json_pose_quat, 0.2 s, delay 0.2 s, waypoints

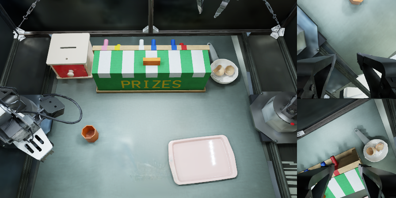R 299 -193 242, 1 1 -100, -45 -89 -1, 45. L -130 326 152, 0 0 -100, -65 -76 0, 37. Camera -289 26 770, 44 -1 -90, -2 -100 1
{"right": {"position": [0.299, -0.193, 0.242], "rotation": [0.006, -0.973, 0.231, -0.002], "gripper": 0.045}, "left": {"position": [-0.130, 0.326, 0.152], "rotation": [0.000, -0.938, 0.347, -0.001], "gripper": 0.037}}

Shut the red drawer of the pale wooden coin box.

{"right": {"position": [0.299, -0.193, 0.241], "rotation": [0.006, -0.973, 0.232, -0.003]}, "left": {"position": [-0.133, 0.325, 0.153], "rotation": [-0.001, -0.937, 0.350, 0.004], "gripper": 0.036}}
